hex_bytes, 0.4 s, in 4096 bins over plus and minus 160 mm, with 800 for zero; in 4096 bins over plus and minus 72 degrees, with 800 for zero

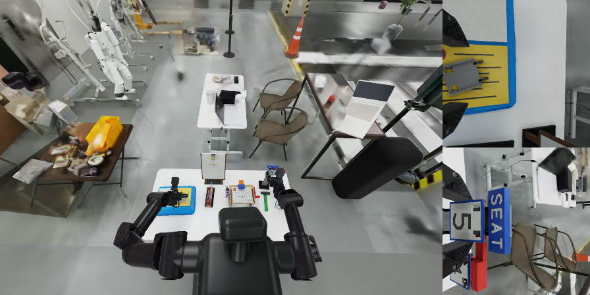R 397 1141 661, 9 54 83, 100 -1 -10, 56. L -285 1265 535, 1 90 44, 100 -1 -1, 77. Camera 1420, 1 79 62, 100 -2 0

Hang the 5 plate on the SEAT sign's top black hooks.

81F8028757F78697F79678008008008008008003DE
